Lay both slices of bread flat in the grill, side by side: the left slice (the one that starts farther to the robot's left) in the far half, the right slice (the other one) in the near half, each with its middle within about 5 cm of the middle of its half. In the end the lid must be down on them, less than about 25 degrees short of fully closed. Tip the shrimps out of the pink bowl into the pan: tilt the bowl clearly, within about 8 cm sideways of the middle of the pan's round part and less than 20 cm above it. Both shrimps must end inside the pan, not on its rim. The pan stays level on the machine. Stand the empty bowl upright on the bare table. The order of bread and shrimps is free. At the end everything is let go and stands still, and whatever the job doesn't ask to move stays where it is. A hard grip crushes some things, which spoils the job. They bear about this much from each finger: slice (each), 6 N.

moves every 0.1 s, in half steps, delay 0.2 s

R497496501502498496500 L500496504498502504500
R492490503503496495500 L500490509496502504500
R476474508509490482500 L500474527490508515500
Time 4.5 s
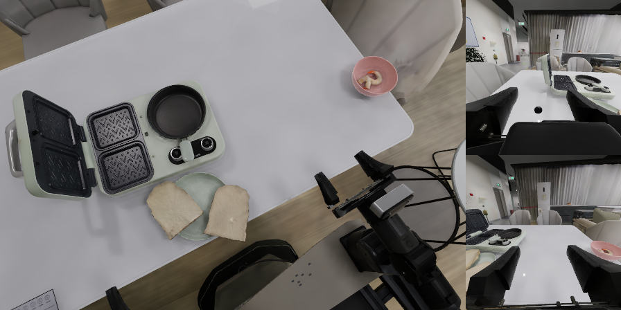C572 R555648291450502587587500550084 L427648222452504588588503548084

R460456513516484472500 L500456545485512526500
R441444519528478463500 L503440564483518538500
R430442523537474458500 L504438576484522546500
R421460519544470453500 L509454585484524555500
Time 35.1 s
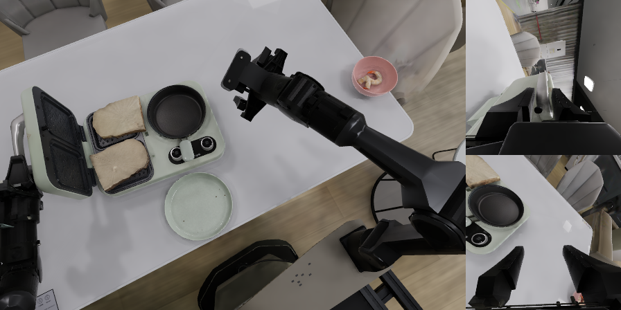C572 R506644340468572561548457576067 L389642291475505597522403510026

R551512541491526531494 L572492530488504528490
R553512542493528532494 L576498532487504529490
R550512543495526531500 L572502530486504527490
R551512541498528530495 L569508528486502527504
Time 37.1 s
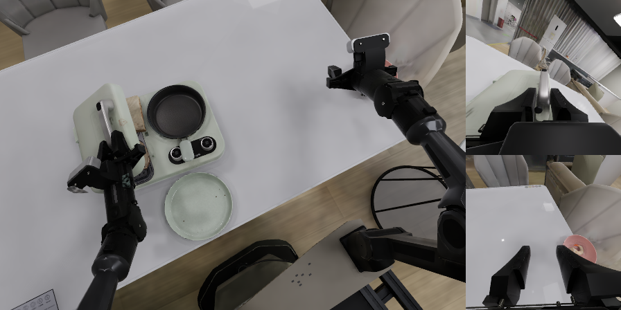C572 R569653356494563577598491515044 L429650306469515594581453535021

R584532533514540525500 L519526507491502518500
R588538531515540523500 L517524506492502516500
R590540530515540523500 L515522505493502514500
R589540527515540523500 L513522505493504514500
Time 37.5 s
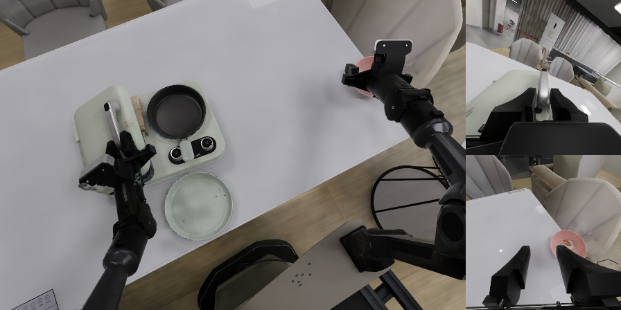C572 R582656357503560580600498498044 L431653307467516593585462536021

R591542524515542523500 L510518503495504511500
R595544521515542523500 L508516502496504507500
R591542519515540523500 L508514502497504505500
R593544516518542522500 L506512501496504504514
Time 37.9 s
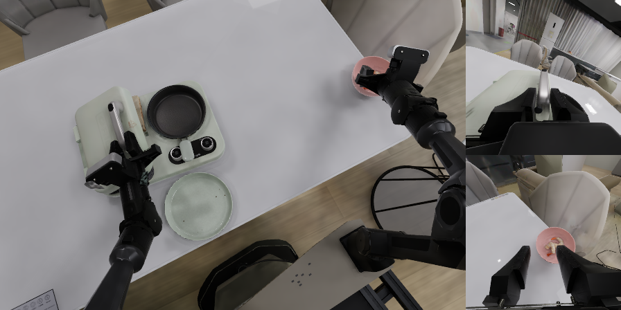C572 R595661357513557581598504481044 L433654308466516593587467537021

R595546512517542520500 L507512499496504503507
R574534513515532514500 L509508500498506504500
R564528510515528514500 L510502498500506504514
R558524509516528513500 L509500496500504504516
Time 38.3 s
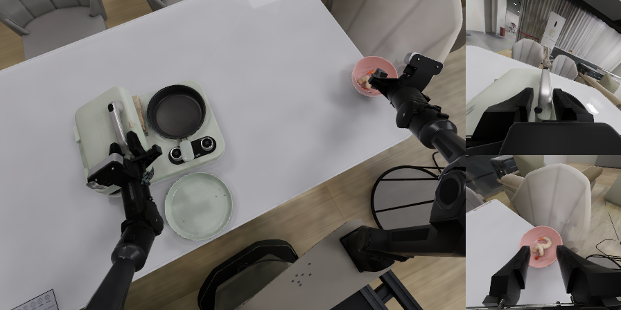C572 R608668357523556579592513464044 L433656307465517592587468538028

R551522510514524512500 L506494492501502503519
R542518510512520508500 L505488489501502503511
R535512511512518508500 L510468476501504503505
R529510513511514505500 L514448464
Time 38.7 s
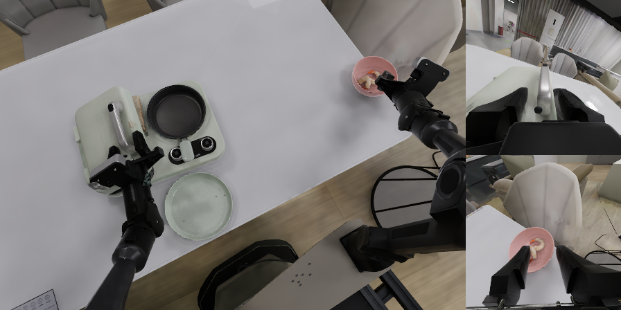C572 R612670356527555579590516459044 L434657307467518593587469537054

R528510512511514505500 L511438452496514504500
R528510512510514507500 L505440446487524507500
R526510511510514507500 L500462460487522507500
R521504511511512505500 L490478462485516508500
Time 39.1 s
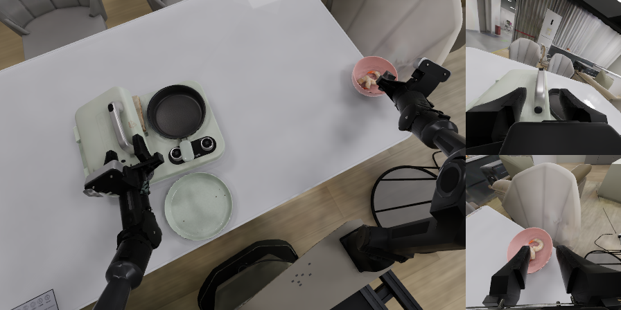C572 R613671356527555579589516458044 L435650301471518594589470533054

R515496510510508503500 L487488460485512508500
R510492507506504501500 L483490458484510510500
R503494504 L483492462487508509500
R501496503 L489498477491504504500
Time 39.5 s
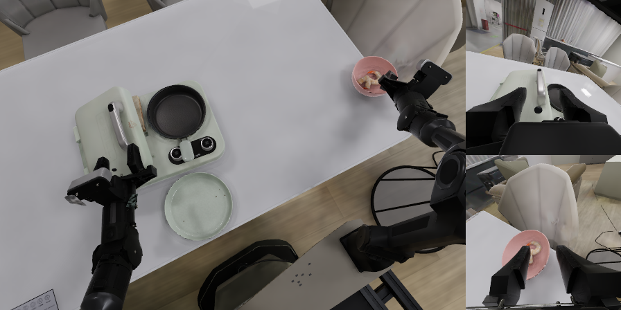C572 R615672357530553579586520454044 L435645295480525595593476526054

R499496502 L489500481492502503500
R499496502 L487502482492500503500
L485502481492500503500
L485502481492500503500
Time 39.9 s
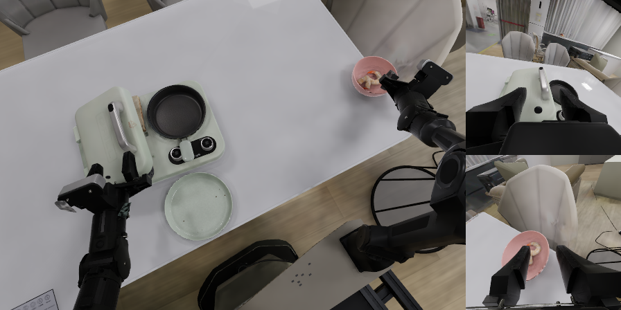C572 R616672357530553579586521453044 L433643290482529594595481524054

L487504482494500504500
L489504486
L490504488495498502500
L490504488
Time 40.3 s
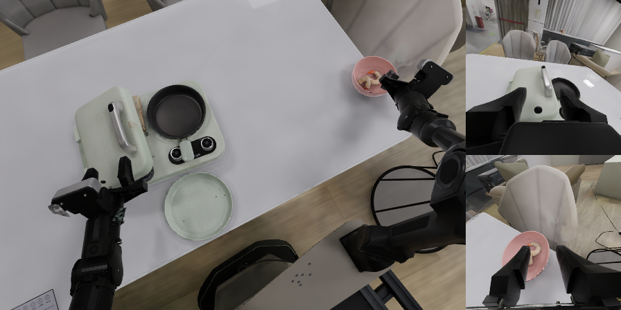C572 R616672358530553580586521454044 L432643288483532593596484523054

L491504491
L491504495
L493506496
L495506497
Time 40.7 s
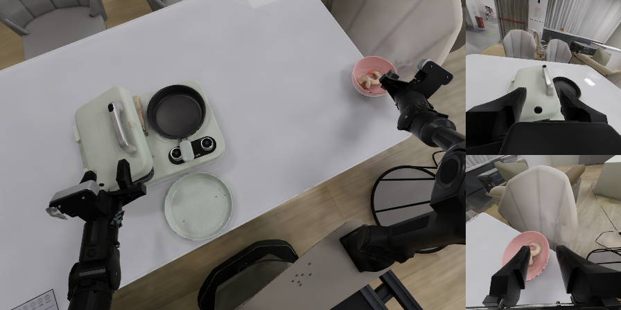C572 R616672358530553580586521454044 L431643287482533593596485524054

L495506497
L494506499
L494504499
L496504498
L498504499
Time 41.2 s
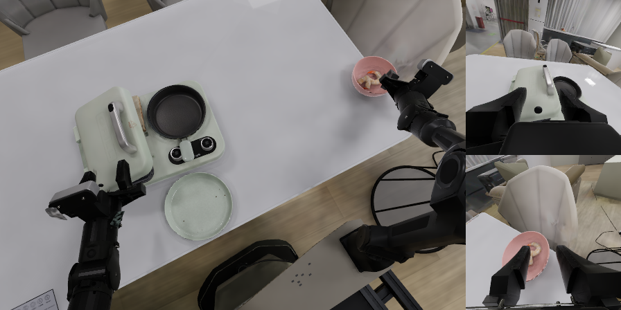C572 R616672358530553580586521454044 L431643287482533593596485524054

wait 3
R501506503
R504510506
R511528514500502500500
R516544522
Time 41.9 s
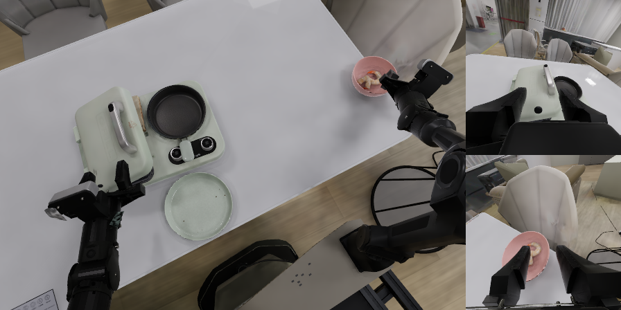C572 R616672358530552580586521454044 L431643286482533592596485524054

R520554526
R520554526
R516544522
R513536518
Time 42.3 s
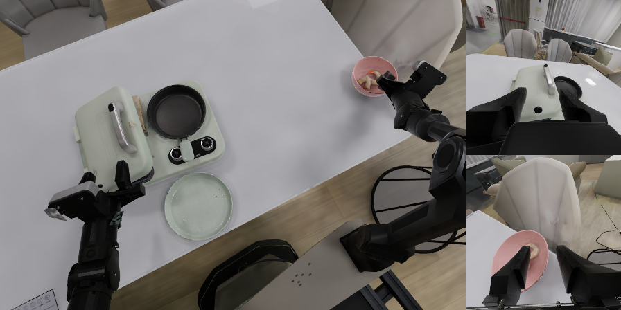C572 R618679361531553579586520453044 L430643286482533592596485524054

R510522512
R507512508
R505504503503504499486
R504500500503504499486
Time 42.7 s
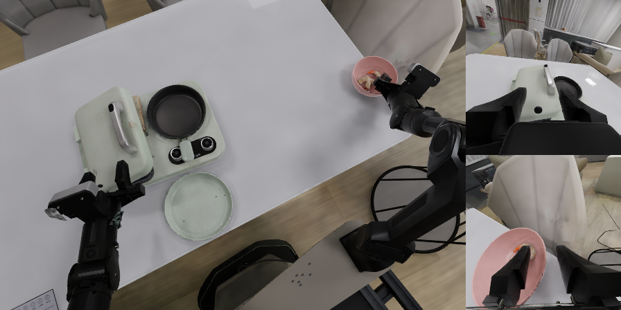C572 R619685364531553579586520453044 L430643286482533592596485524054

R504498502503502499493
hold
hold
hold
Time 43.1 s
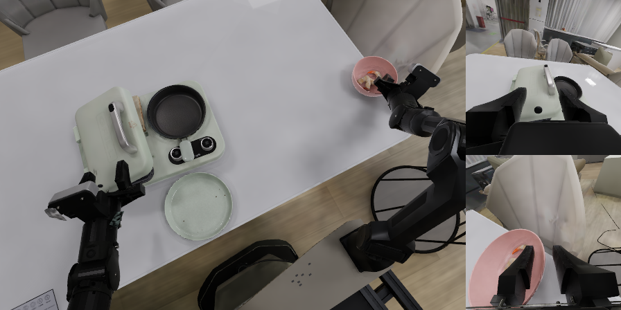C572 R620685364532553579585521452031 L430643286482533592596485524054

R500500500500500500483
R498500499500500500483
R498500499500500500492
hold
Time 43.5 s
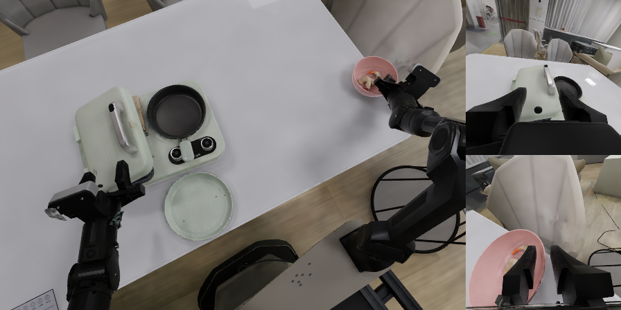C572 R620685364532552579585521452018 L430643286482533592596485524054

hold
hold
R501502498500500500486
R501502498500500500486
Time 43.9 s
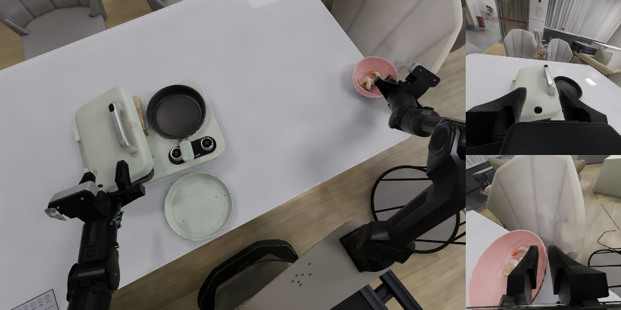C572 R620685364532552579585521452014 L430643286482533592596485524054

R501502498500500500492
R501500498500500500492
R501500498500500500492
R501498498
